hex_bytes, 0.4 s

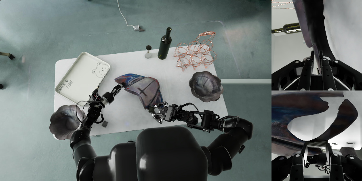R 94 1082 219, -75 58 32, -31 11 -94, 38. L -101 1091 395, 66 19 73, -22 97 -5, 15. Camera 1166, -1 95 31, 100 1 0

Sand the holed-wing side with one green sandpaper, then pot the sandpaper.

80481581381082279EFFF80080080080F7FE808FFF
